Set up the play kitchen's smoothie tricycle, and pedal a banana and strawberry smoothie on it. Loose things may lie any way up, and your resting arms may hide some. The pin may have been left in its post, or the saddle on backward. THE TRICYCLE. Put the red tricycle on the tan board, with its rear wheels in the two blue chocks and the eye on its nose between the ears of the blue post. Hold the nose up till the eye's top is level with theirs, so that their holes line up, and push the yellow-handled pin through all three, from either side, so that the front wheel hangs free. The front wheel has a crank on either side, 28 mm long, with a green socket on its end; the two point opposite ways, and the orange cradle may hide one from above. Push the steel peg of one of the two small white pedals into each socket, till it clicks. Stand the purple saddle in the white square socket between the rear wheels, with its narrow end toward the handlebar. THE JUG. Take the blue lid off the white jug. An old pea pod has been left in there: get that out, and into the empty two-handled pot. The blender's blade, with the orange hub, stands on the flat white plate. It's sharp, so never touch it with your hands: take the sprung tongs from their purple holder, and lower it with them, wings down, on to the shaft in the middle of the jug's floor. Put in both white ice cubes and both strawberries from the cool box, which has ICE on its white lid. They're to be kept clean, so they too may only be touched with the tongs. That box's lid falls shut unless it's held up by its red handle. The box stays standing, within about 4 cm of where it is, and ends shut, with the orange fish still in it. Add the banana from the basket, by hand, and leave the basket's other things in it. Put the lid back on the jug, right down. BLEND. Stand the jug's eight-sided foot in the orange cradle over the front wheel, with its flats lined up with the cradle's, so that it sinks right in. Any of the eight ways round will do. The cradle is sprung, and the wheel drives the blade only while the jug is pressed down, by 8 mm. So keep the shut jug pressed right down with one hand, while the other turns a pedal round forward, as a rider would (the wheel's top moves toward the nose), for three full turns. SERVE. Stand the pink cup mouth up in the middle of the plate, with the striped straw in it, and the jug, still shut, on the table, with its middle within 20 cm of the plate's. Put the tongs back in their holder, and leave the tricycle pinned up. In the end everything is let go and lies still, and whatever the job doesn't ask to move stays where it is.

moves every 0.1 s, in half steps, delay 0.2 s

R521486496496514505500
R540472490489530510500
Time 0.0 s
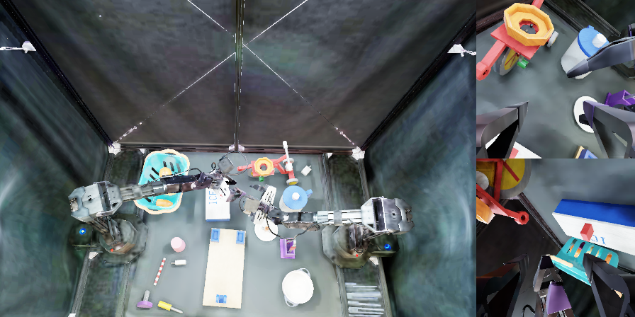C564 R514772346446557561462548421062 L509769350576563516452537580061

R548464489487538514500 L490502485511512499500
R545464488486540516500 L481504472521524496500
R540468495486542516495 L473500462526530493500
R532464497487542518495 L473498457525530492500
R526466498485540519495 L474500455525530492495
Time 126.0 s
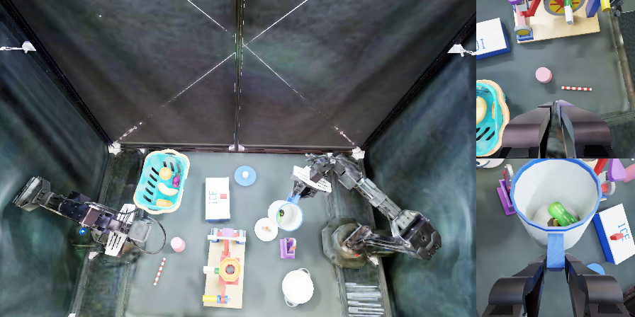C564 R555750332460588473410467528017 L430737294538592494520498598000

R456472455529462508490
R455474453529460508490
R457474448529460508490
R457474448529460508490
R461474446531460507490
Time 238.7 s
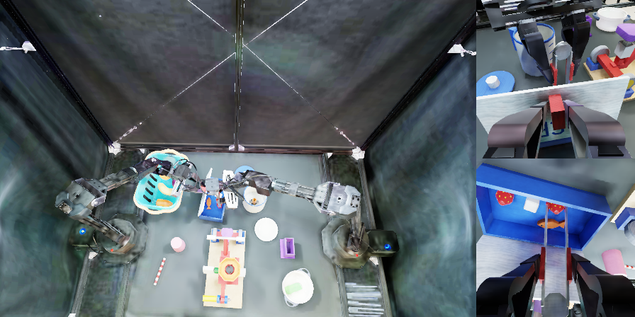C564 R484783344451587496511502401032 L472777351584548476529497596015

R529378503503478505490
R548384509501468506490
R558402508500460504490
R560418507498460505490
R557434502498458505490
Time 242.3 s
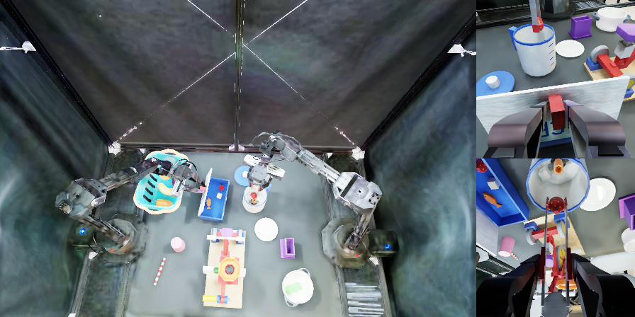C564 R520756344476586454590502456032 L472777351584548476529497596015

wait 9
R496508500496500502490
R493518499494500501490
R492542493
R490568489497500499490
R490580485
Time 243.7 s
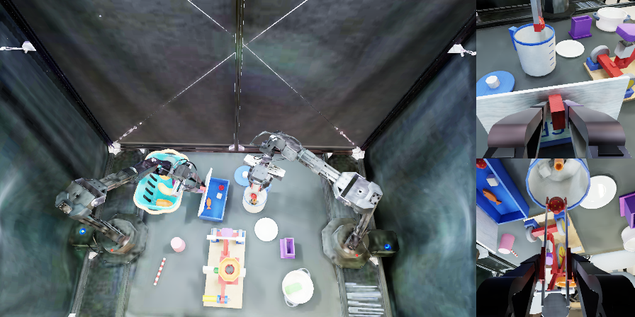C564 R520756343475584453590502456032 L472777351584548476529497596015

R489582483
R488580481
R489572483
R493558486
R494548488
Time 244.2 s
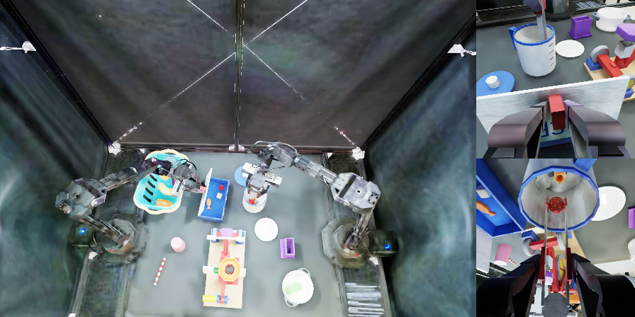C564 R519770342474584453590503456032 L472777351584548476529497596015

R495544487
R496540488
R494534489
R495530491
R495528491
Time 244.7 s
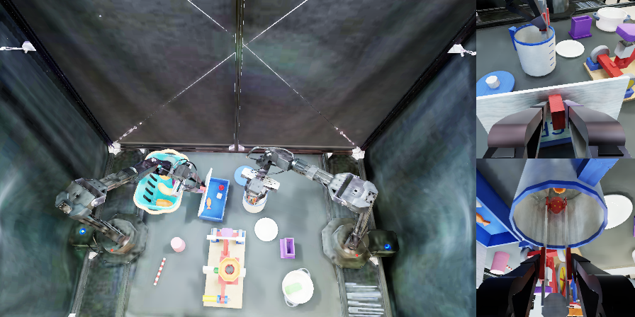C564 R518778340474584453590503456032 L472777351584548476529497596015

R497524490
R498520492
R498512492
R500510496
R504508498
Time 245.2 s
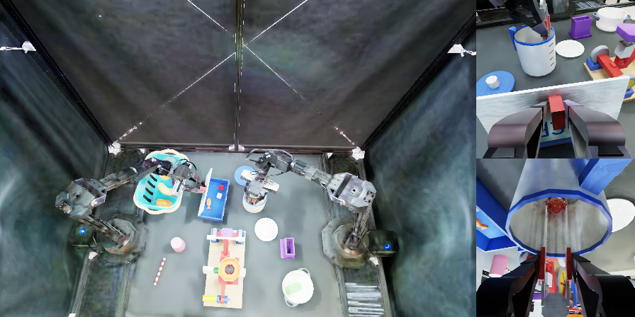C564 R518781340474584453590503456032 L472777351584548476529497596015

R501506497498500496505
R500506500
R499508498498500496507
R500506500
R497506499499500498508
R498506501
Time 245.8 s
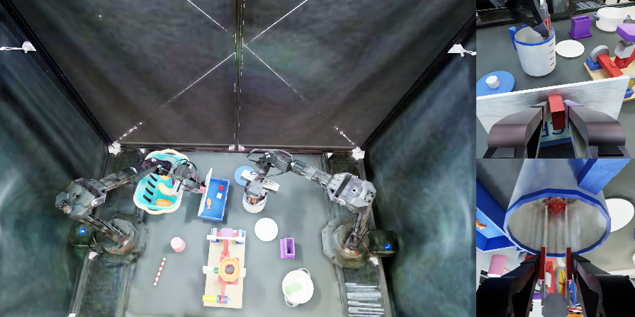C564 R519781340475584452590502456032 L472777351584548476529497596015

R497506499499500498509
R497504499
R497504499499500498514
R498506501
R498506501501500497494
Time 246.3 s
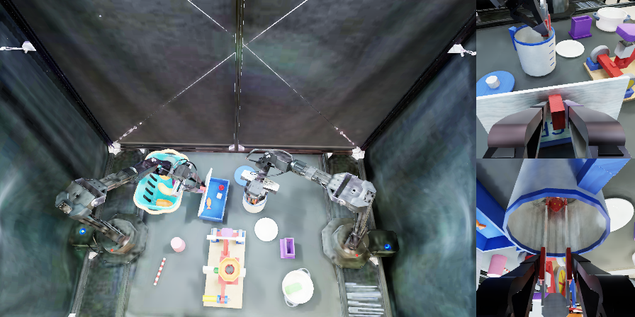C564 R519781340475584452590502456035 L472777351584548476529497596015

R496504502499500498487
R496506502499500498491
R496506502
R496506502
R496506502
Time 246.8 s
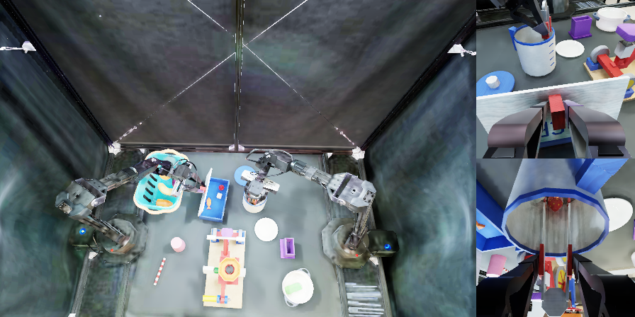C564 R519781339475584452590502457035 L472777351584548476529497596015

R496506502499500498507
R496506502
R496504502
R496508502
R495506503
R496506502
R495506503
R495506503
R496506502
R496506502
R496506502
R501464506
R505422513
R508392516
R507384521
R502390521504506503500
R497396520503508501500
R481428519503524501500
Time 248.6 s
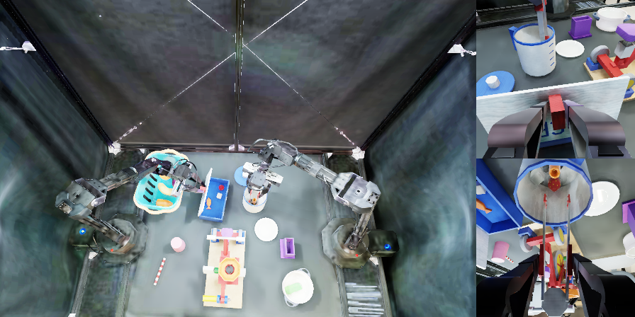C564 R520764342476584451590500456035 L472777351584548476529497596015

R467460515503536501500
R455484514503542501500
R453492513503544501500
R452498507501544502500
R451504510503544501500
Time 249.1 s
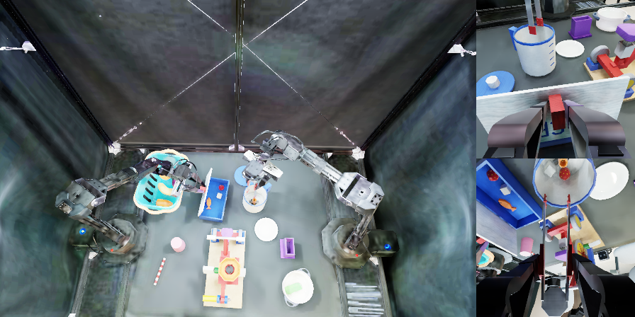C564 R516753346466584458577500436035 L472777351584548476529497596015

R452510507502544499500
R454514508502544499500
R454516506502544499500
R454516508502544499500
R453514509502542499500
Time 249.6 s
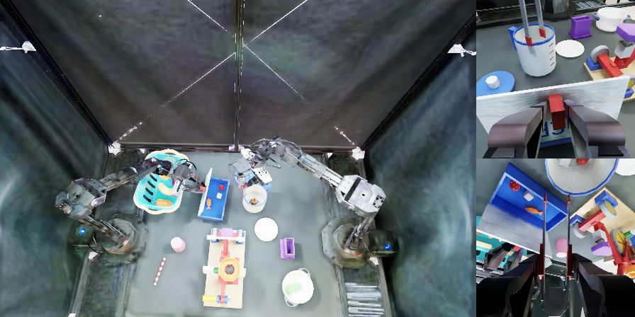C564 R506755349454585473550500414035 L472777351584548476529497596015

R454516511503542501500
R454518511504544500500
R453524509504544498500
R454526511504542498500
R451530510502542499500
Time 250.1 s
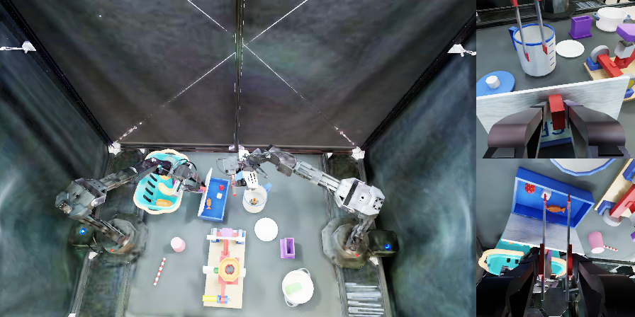C564 R498757352448585491517500401035 L472777351584548476529497596015

R453530513502540499500
R455526512504536500500
R462516509504528500500
R467512506505520502500
R471508508505516502500
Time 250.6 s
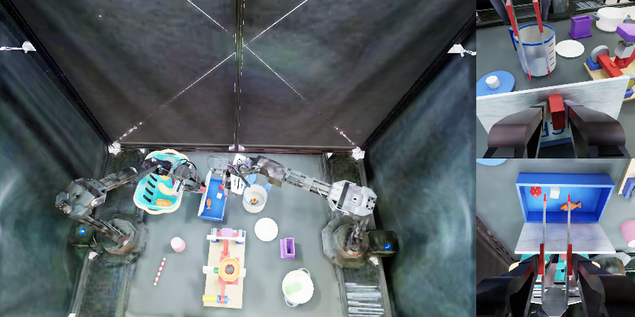C564 R490764354450586507485499401035 L472777351584548476529497596015

R473510505505512502500
R474508507505512502500
R474504502504510503500
R476506506504510503500
R477504503504510503500
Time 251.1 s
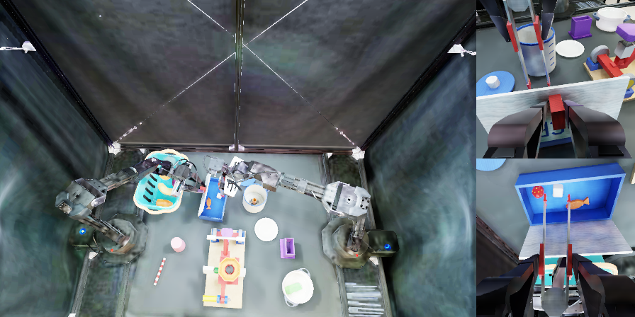C564 R487767355452587513473500404035 L472777351584548476529497596015

R480500501505506504500
R482496500505502504500
R486494498
R487496500
R488496499
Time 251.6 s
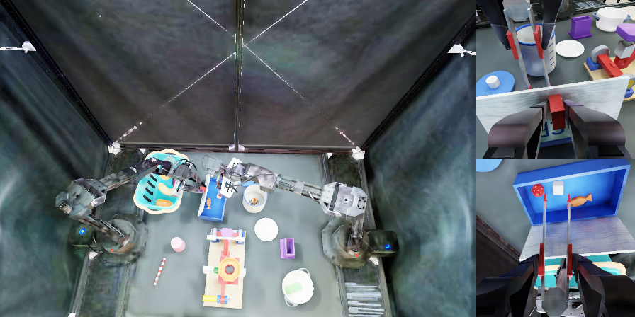C564 R486768356453587516467500405035 L472777351584548476529497596015

R488496499
R488498499
R487496498
R488496499
R488498499
R488496499
R488496499
R488496499
R487502496505500506500
R484510495508500512500
R486508494507498510500
R487496493506498508500
R493514495
R495534496504498503500
